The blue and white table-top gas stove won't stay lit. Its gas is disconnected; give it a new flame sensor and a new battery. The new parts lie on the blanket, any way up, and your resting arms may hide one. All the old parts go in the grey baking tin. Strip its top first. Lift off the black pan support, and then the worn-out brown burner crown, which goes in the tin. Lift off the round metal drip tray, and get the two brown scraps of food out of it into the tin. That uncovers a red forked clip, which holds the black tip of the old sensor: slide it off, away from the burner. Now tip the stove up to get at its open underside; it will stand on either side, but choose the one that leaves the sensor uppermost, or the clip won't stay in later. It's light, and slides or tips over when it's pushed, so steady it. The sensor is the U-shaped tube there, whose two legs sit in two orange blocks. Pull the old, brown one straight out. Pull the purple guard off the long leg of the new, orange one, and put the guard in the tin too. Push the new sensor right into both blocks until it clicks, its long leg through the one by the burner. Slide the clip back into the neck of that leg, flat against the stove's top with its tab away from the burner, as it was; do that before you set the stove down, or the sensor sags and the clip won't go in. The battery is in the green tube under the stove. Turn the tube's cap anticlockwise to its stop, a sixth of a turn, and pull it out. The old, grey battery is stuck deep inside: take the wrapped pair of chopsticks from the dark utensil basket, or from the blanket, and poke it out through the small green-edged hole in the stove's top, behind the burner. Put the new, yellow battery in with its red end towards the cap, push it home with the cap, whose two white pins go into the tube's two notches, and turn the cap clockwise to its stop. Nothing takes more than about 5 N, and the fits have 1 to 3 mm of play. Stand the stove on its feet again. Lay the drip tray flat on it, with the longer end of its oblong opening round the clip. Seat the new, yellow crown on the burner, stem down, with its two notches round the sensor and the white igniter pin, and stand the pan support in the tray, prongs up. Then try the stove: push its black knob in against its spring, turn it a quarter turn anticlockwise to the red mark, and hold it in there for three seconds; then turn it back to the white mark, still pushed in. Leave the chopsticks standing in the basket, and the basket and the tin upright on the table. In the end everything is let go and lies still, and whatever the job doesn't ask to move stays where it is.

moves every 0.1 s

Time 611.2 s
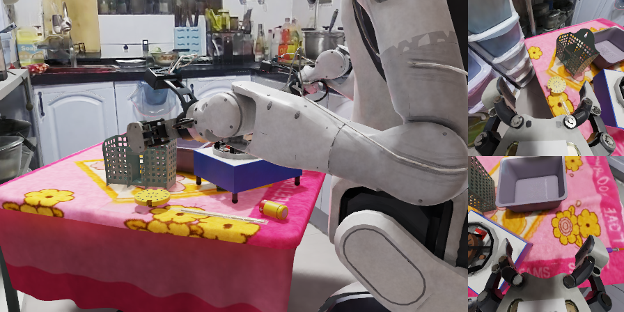C516 R524559569425557532540501592127e631556512 L458552469427526563565502576126e566542379

R492495488499497495460
R485491476498494490460
R478484471499493491465
R485487468499492492460
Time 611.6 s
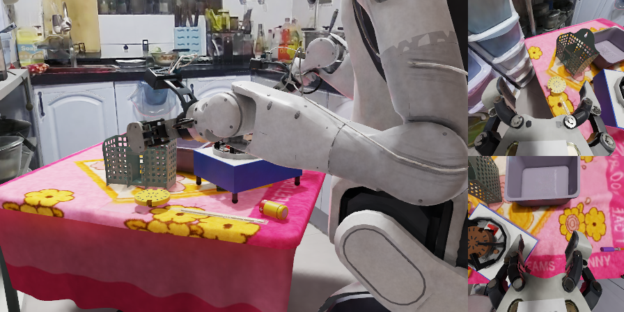C516 R519557559431568525533498594078e624555519 L458552469427526563565502576126e566542379

R492491464498490492467e486497518
R497493465499490492481e508482566
R500496466500489492481
R505500468502487490485
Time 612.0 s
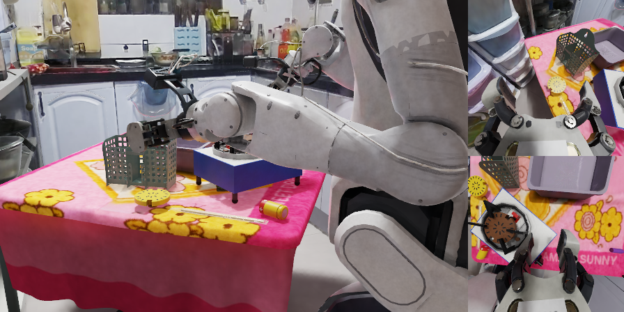C516 R518555544437577512519500598044e624548541 L458552469427526563565502576126e566542379

R504500470502488492491
R505500471502489493493
R507502468500489492494e488467537
R507502472501489493500e486470530
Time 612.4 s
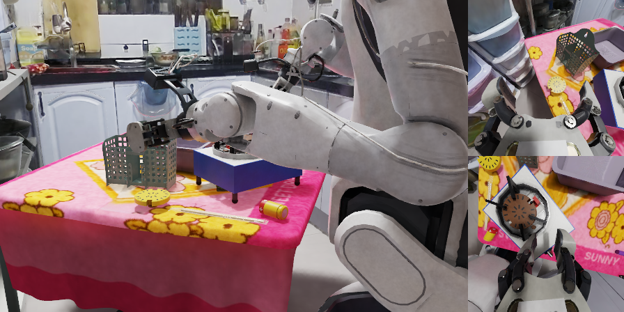C516 R521556531445584502503499600034e621535558 L458552469427526563565502576126e566542379

R503500485502493497500
R503500487501495497494
R504502485500495496494e490487510
R503501485500495496500
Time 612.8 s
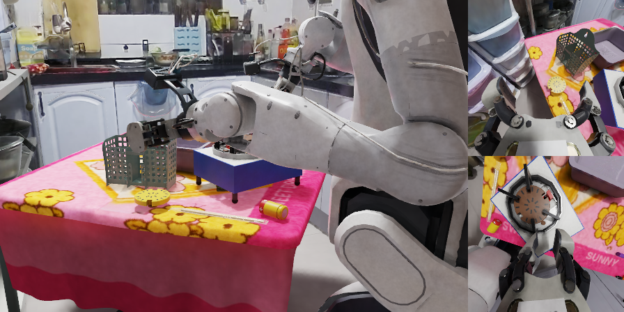C516 R523556524450586499495499600029e617529563 L458552469427526563565502576126e566542379

R502501490500496497500
R501501491500496498500
R502501492500497498500e494488508
R502501492500498498500e494485510
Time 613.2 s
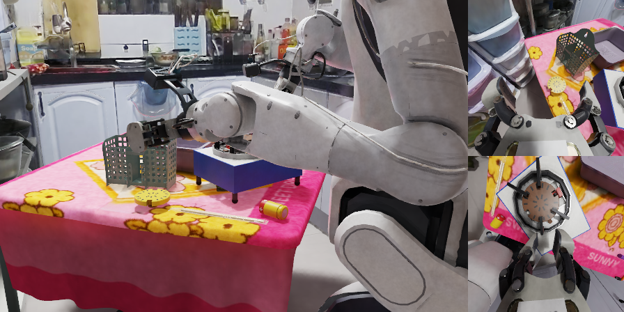C516 R523557520453588496490500600029e614526565 L458552469427526563565502576126e566542379

R501500496501498499500
R501501495500497499500
R502501494500498498500
R501501496e495489506
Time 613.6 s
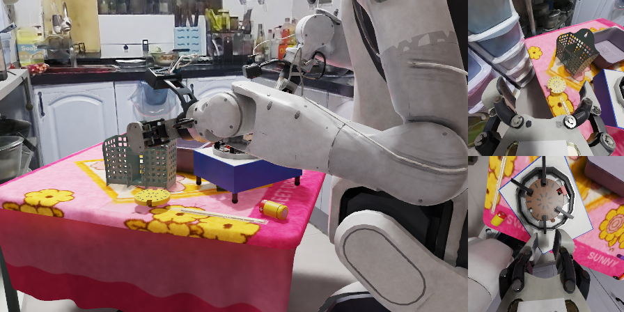C516 R524557518455589494488500599029e612524567 L458552469427526563565502576126e566542379

Re498489507
R500500503
hold
hold
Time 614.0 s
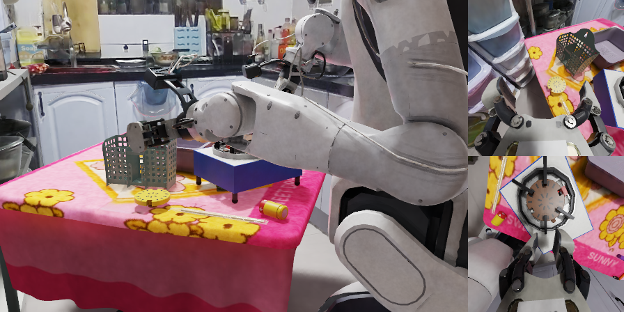C516 R524557518455589495488499599029e612522568 L458552469427526563565502576126e566542379

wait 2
R496506499
R494511499
R495512498
R497508498e498488506
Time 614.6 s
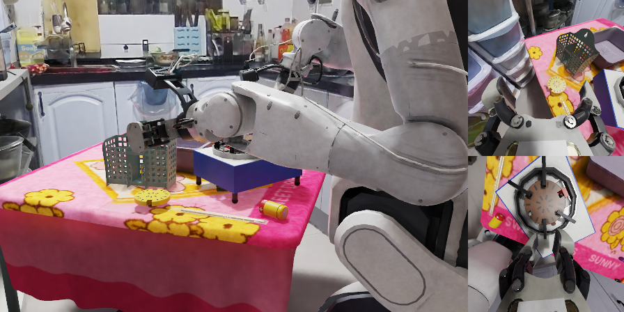C516 R522560518455589494488500599029e611522567 L458552469427526563565502576126e566542379

R497506498e498485508
R497505503501499501500
R497506501
R498507500
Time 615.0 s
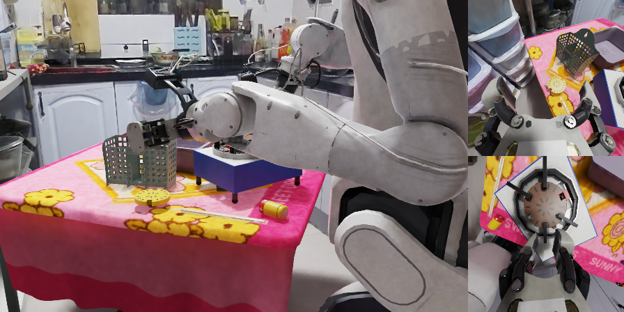C516 R521562518454589494487500599029e611519569 L458552469427526563565502576126e566542379

R497507499e496492504
R497507498e495490504
R498504502
R500502501501500500471
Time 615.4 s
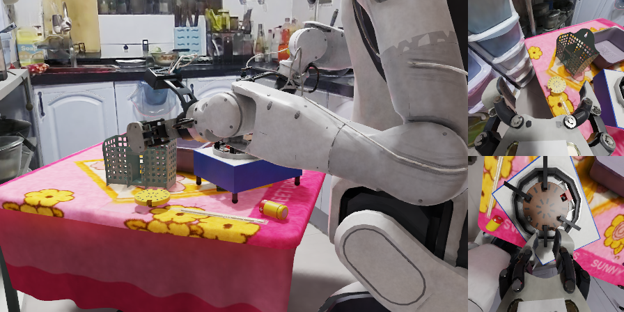C516 R520565518454589494487500599022e610517570 L458552469427526563565502576126e566542379

R500500500500500500471
R500499500500500500484
R500499500500500500494
R500499500500500500494
R500499500500500500494
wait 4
R499490500
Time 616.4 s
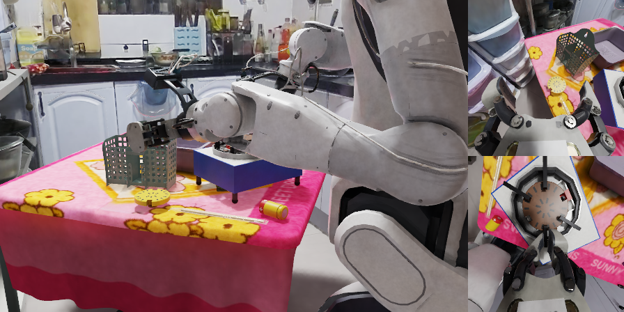C516 R520564518455589494487500599006e609516570 L458552469427526563565502576126e566542379

R499480500
R498474500
R498474499
R498471505500501502494e497478509
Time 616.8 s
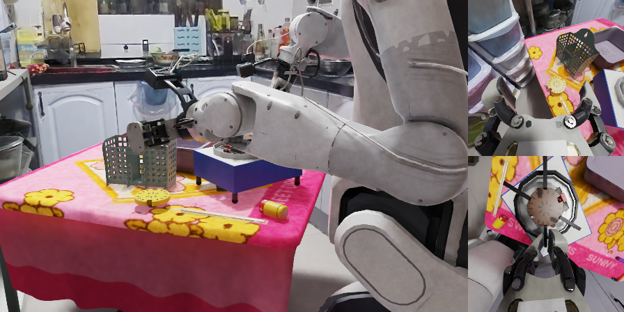C516 R520555518455589494488501599006e608513572 L458552469427526563565502576126e566542379

R498467512e502473511
R498478528501503503494
R499489535500504504494
R501495538499505503494
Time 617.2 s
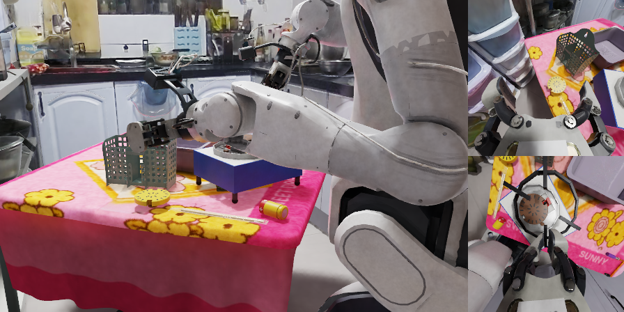C516 R520547528451587495491500600006e614506575 L458552469427526563565502576126e566542379

R500498525499503502494
R500498525500503502494e518490504
R501497531499504503494e522489504
R501496540500505503494
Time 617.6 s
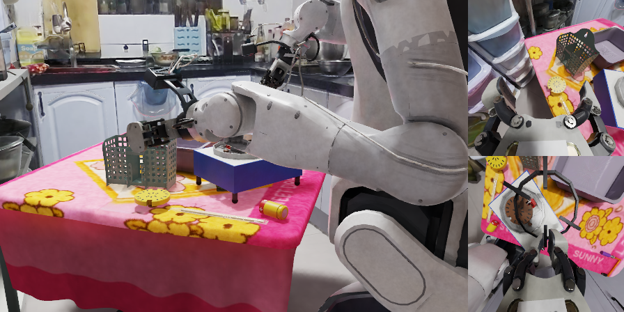C516 R521545540448585496496501600006e623503577 L458552469427526563565502576126e566542379

R500498526500503502494
R500497525499504502494
R501497531499504503494
R501496539499505503494
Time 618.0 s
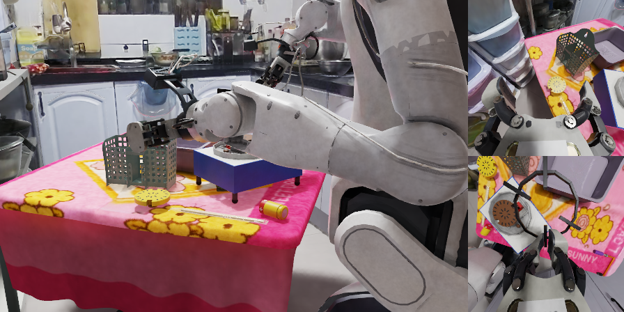C516 R521544552444583498500503600006e630501577 L458552469427526563565502576126e566542379

R501498525499503502494
R500497526500504502494
R501497531499504503494
R501496539499505503494
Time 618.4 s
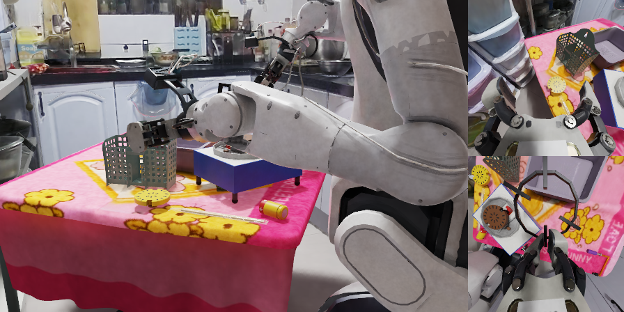C516 R521542563441581500505504600006e635499576 L458552469427526563565502576126e566542379

R501498526500503502494
R500497526499503502494
R501497531499504503494
R501496540499506503494
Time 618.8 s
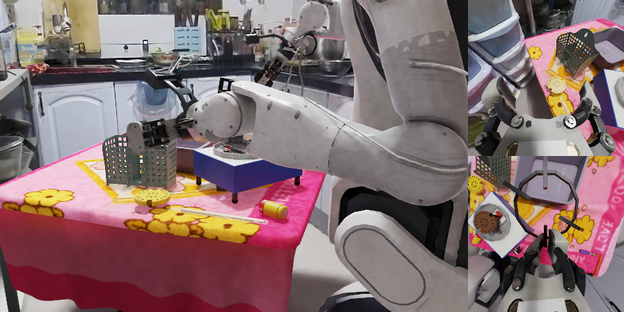C516 R521541575438579502510505599006e638498576 L458552469427526563565502576126e566542379

R501498525499503502494
R501498527500504502494
R501498532499504503494
R501497539499505503494
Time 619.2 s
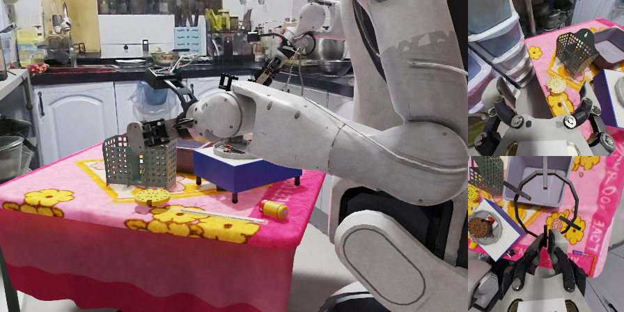C516 R522540587436577504514507599006e640498576 L458552469427526563565502576126e566542379

R501498526499504501494
R499501525499505502494
R498504531499505502494
R499506537499506502494e494509500
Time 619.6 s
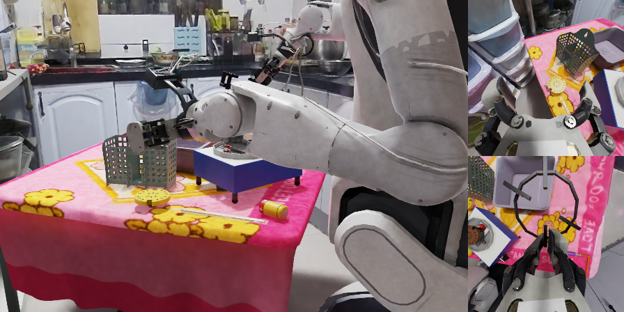C516 R522540599434575508521509597006e639498576 L458552469427526563565502576126e566542379

R499503522499504501494e496508499
R498508520499505501494
R496513527499507501494
R497516534499508500494
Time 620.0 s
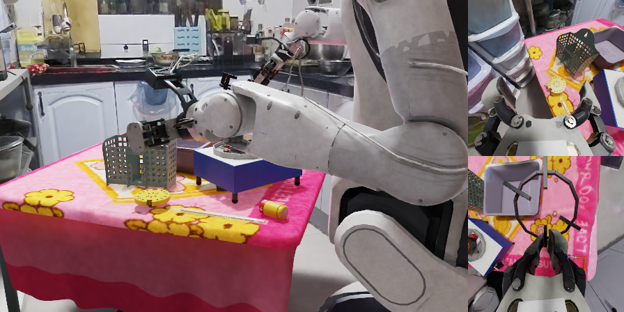C516 R521543610434574512529510595006e636501576 L458552469427526563565502576126e566542379

R498511521499505500494
R496515518499505499494
R493522522499507498494
R494524522499508498494
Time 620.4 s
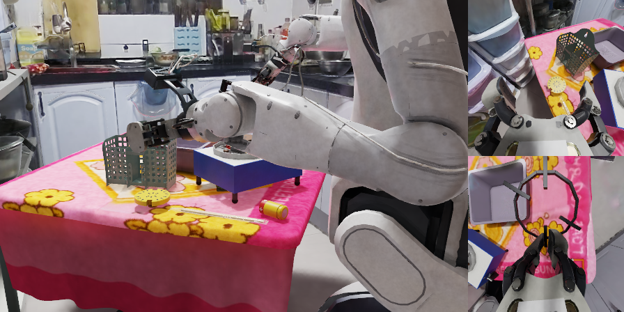C516 R519550619437575517538511592006e630503576 L458552469427526563565502576126e566542379

R492527515499507496494
R489532509500506493494
R489530504499504494494
R489529499499504493494
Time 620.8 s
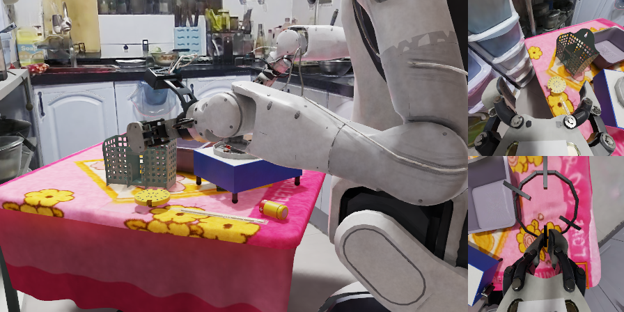C516 R515562623445580522546508588006e621507575 L458552469427526563565502576126e566542379

R489532497500504491494
R486535491500502491494
R492522495500502494494
R494522496500502495494e481510493
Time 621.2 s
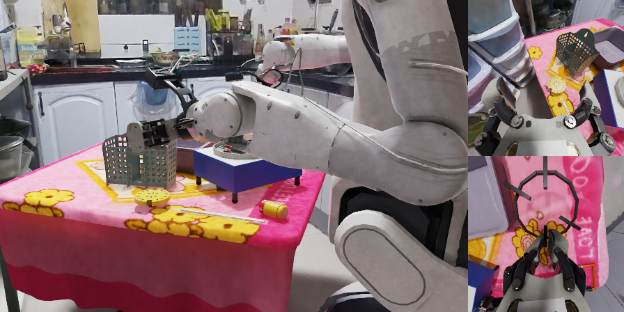C516 R511573621454586524550503586006e611510573 L458552469427526563565502576126e566542379

R493526498500502495494e479512491
R493529493499501495494
R496521497500501496494
R498517499
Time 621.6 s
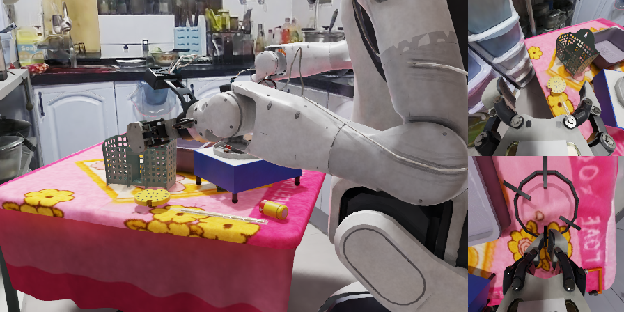C516 R509582619459588524552500585006e604513570 L458552469427526563565502576126e566542379

R499515499
R501514499
R500512499
R500510500
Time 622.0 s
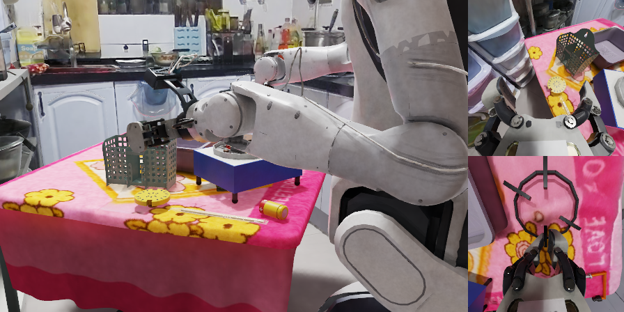C516 R508586619460588524552500585006e602515569 L458552469427526563565502576126e566542379

R500509499
R501509499
R500509499
R500508499500500499494
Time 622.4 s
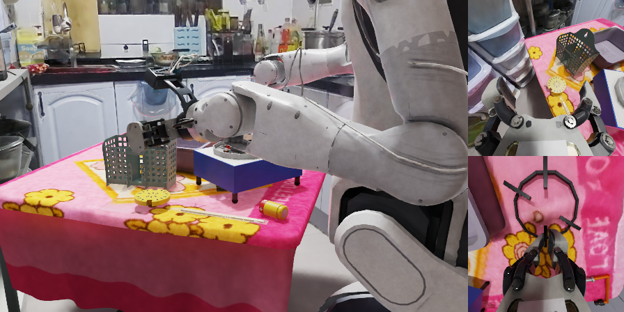C516 R508589619460588524552500585006e601515569 L458552469427526563565502576126e566542379

R500505499500500499522
R500503500500500499522
R500502500500500499517
hold
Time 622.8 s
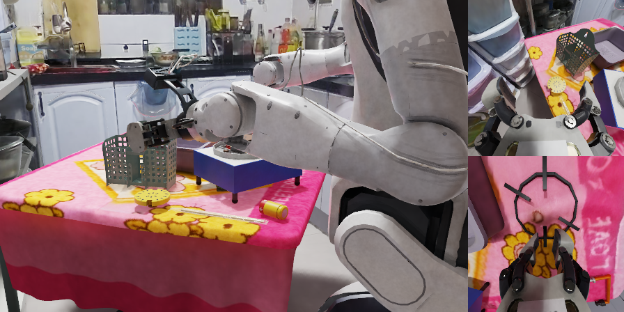C516 R508589619461589524553500585027e601515569 L458552469427526563565502576126e566542379

hold
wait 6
R508482494
R515464489
R509457479502497502516
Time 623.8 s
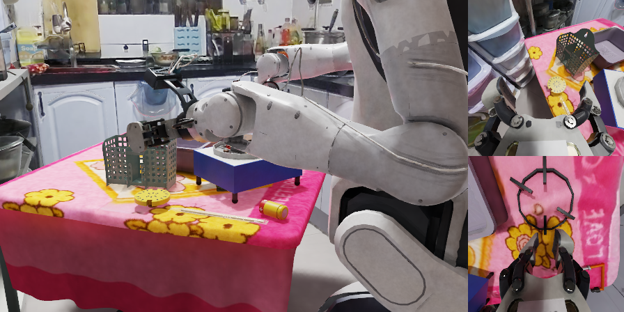C516 R512581616462589525553499585030e608513571 L458552469427526563565502576126e566542379

R501458467503495503516
R495461456503493503529
R493462454503493503522
R494470459502494503532
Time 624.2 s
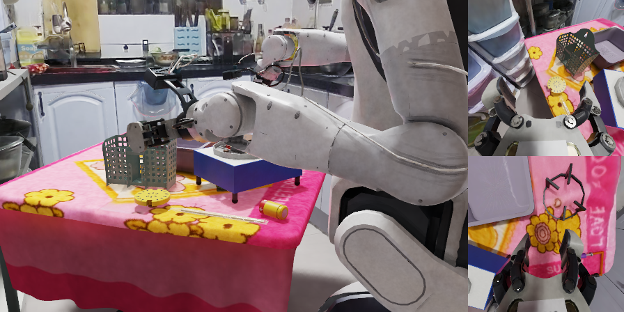C516 R511566599457587525546498589065e616511574 L458552469427526563565502576126e566542379

R495477465502495502522
R497482468502496501513e502503499
R498488479501497501500e501504499
R498492476500497501506
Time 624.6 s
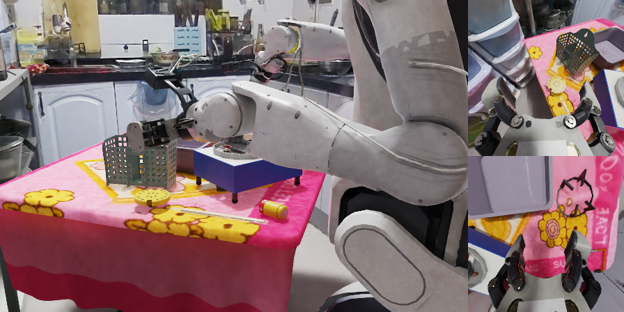C516 R510560588454586524541496591083e617511574 L458552469427526563565502576126e566542379

R499493470500498500505
R498492463500496500500
R498494476500497500500
R499497476500497500500
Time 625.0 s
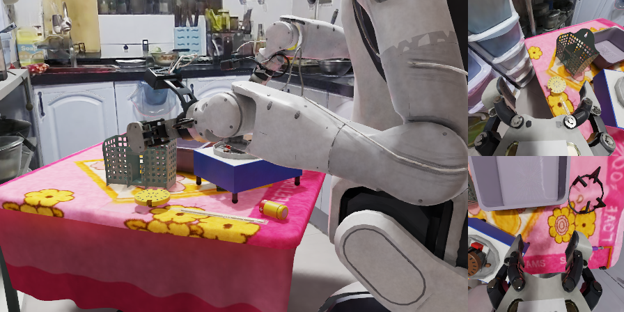C516 R509558577454586523538496592086e616511574 L458552469427526563565502576126e566542379

R500500470499498499500
R500501461499496499500
R500500473
R500500473499497499507
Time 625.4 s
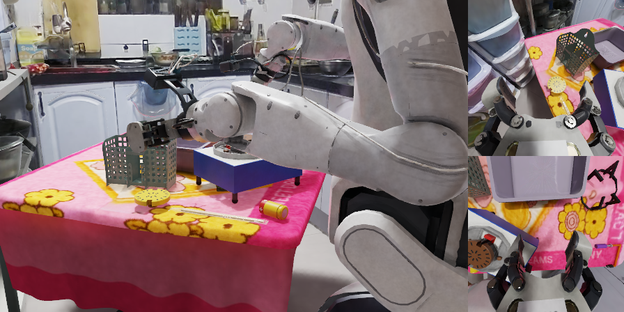C516 R510558565455587520535496594087e613512573 L458552469427526563565502576126e566542379

R501501468499498499507
R500501462499497499505
R500501472499497499500e491495500
R500500473499497499500e490495500
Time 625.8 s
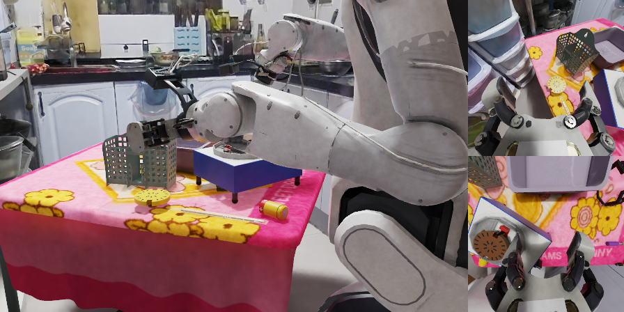C516 R510559552456588518532497595093e609512572 L458552469427526563565502576126e566542379

R500500470500497499500
R500501462499496499500
R501501473
R500501473499498499506
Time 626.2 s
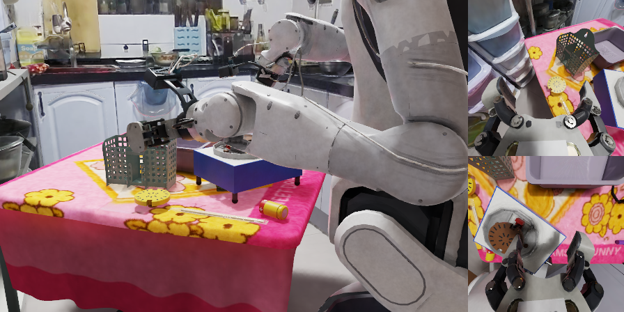C516 R510559540456589515529498596094e604512571 L458552469427526563565502576126e566542379

R500501468499498499506
R501501463499496499500
R501501473499497499500e486493498
R500501478e488501495
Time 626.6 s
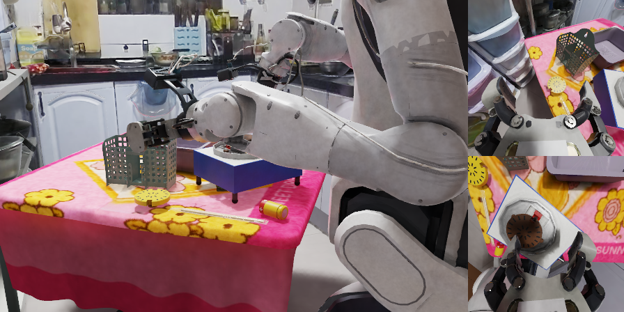C516 R510560528457590513526498597098e598512569 L458552469427526563565502576126e566542379

R500500481500498500500
R501501478498498499500
R500500484
R500500486499499500500
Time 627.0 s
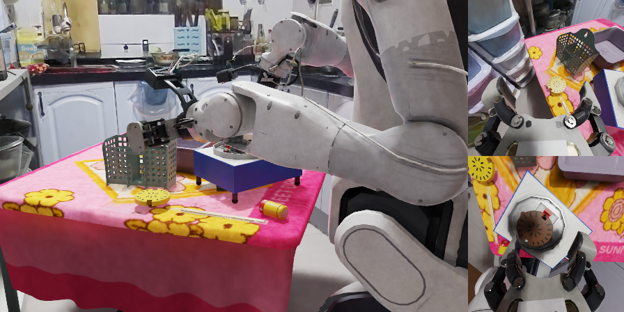C516 R510560521458590512524498597098e595517565 L458552469427526563565502576126e566542379

R501500489
R500500492
R500500492500500499500
R501500492
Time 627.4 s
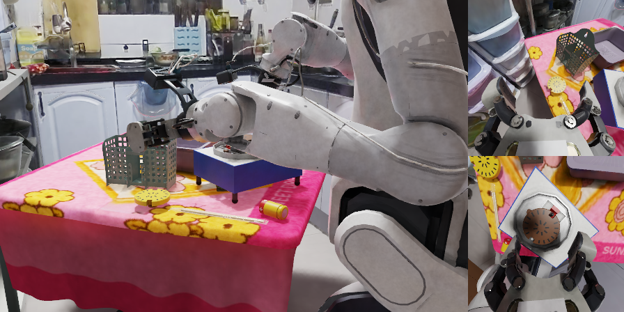C516 R510560518458590510521499598098e594518564 L458552469427526563565502576126e566542379

R500500493
R501500493
R501500495
R501499497
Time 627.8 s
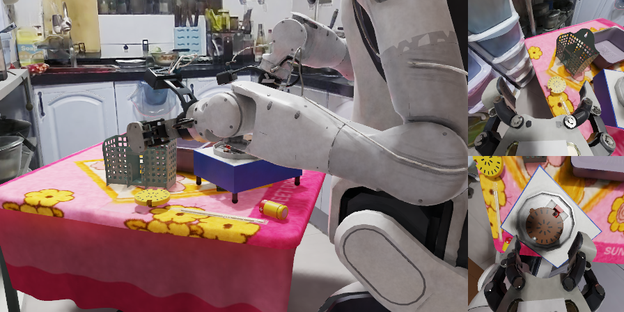C516 R510561517458590509521500598098e593519564 L458552469427526563565502576126e566542379

R501499498
R501499498
R500499498
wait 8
R497506500500501500500
R495511500
R496513501
R498508501
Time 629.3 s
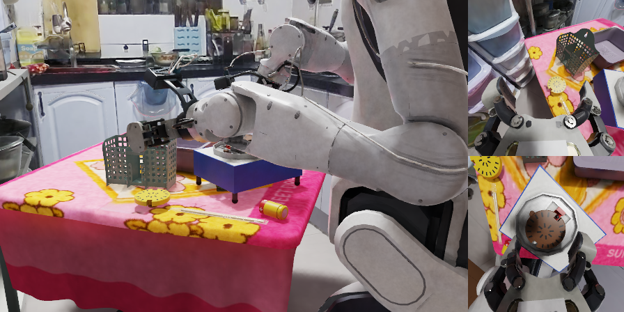C516 R509564516458590509521500598098e593521562 L458552469427526563565502576126e566542379

R498506501
R497506501501501500500
R497507501
R498508500
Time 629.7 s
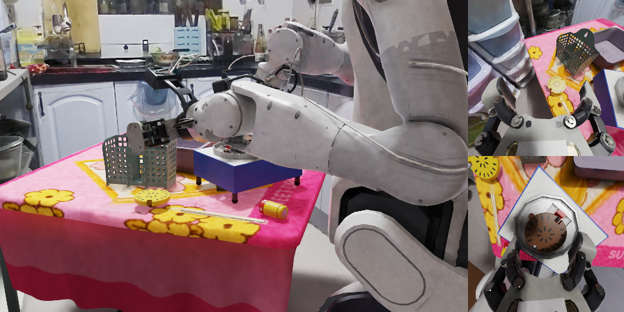C516 R507566517457590510522500597098e593521561 L458552469427526563565502576126e566542379

R498508501
R498508500
R499505500500500500460e499497501
R500503500500500500460e499496502
